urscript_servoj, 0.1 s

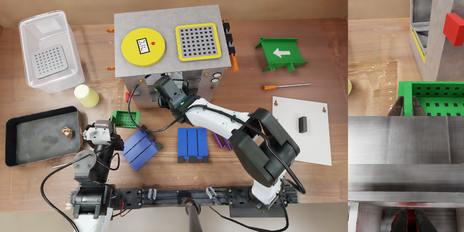R joints 44 115 69 -6 21 31, 398 39 58, 66 13 -74, 11 -99 -7, 5. L joints -3 12 2 -6 4 2, 247 234 149, 96 -9 -26, -10 -100 0, 5. Camera 64 30 783, 30 0 -96, -2 -100 -1
servoj([0.7619, 2.0039, 1.2069, -0.1049, 0.3674, 0.5372]) # right
rq_move(240) # right
servoj([-0.0489, 0.2043, 0.0391, -0.0972, 0.0757, 0.0392]) # left
rq_move(242) # left

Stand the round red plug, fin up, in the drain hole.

servoj([0.8051, 2.0202, 1.0440, 0.1194, 0.4794, 0.4955]) # right
rq_move(255) # right
rq_move(255) # left
